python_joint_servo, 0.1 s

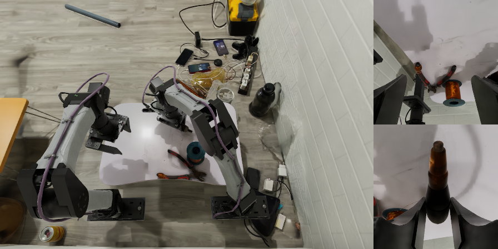R joints 36 127 101 -63 0 -27, 330 -9 39, 1 0 -100, 89 -46 1, 31. L joints 1 81 67 -76 0 -74, 221 199 144, 0 1 -100, 97 -26 -1, 87. Camera -82 -45 864, 45 1 -89, -1 -100 -2
right.servo_j([0.630, 2.219, 1.760, -1.099, 0.002, -0.466])
right.gripper.move(0.031)
left.servo_j([0.011, 1.416, 1.167, -1.328, -0.006, -1.297])
left.gripper.move(0.087)

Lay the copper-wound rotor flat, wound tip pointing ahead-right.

right.servo_j([0.644, 2.235, 1.806, -1.144, -0.005, -0.198])
right.gripper.move(0.000)
